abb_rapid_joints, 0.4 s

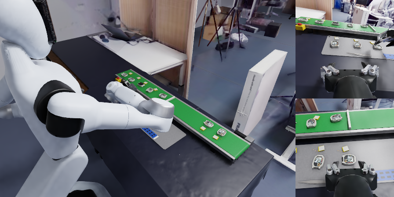R joints 8 75 -68 100 123 8 80, 497 45 41, 58 -4 -82, -9 -100 -1, 69. L joints 105 -71 -36 -128 -30 25 -5, 369 237 34, 84 -15 -52, -6 -98 17, 90. Camera -115 -723 854, 53 62 -58, 76 -65 1
T_ROB_R: MoveAbsJ [8.0,75.3,-67.7,99.6,122.9,7.8,80.0], vmax, fine, tool0;
T_ROB_R: g_MoveTo 68.6;
T_ROB_L: MoveAbsJ [105.0,-70.6,-36.0,-128.1,-29.6,25.2,-4.8], vmax, fine, tool0;
T_ROB_L: g_MoveTo 89.8;

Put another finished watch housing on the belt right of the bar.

T_ROB_R: MoveAbsJ [8.7,76.2,-70.4,94.4,124.3,8.0,75.5], vmax, fine, tool0;
T_ROB_R: g_MoveTo 59.9;
